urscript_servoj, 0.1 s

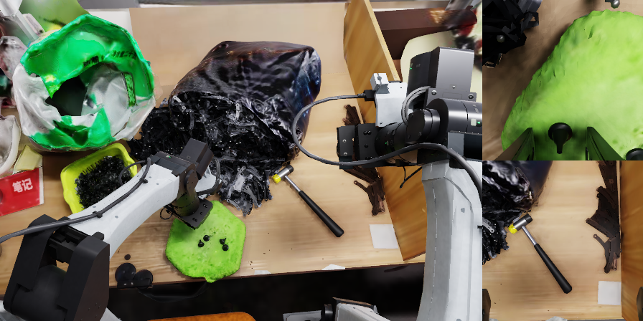R joints -13 78 99 -84 -6 -11, 278 -272 305, 46 -1 -89, -2 -100 0, 98. L joints -27 102 66 -55 0 10, 269 79 42, -1 0 -100, -61 -80 0, 36. Camera 15 -33 774, 48 -3 -88, -8 -100 -2
servoj([-0.2351, 1.3574, 1.7245, -1.4631, -0.0981, -0.1961]) # right
rq_move(0) # right
servoj([-0.4786, 1.7730, 1.1537, -0.9649, 0.0041, 0.1675]) # left
rq_move(161) # left

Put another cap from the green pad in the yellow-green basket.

rq_move(168) # left
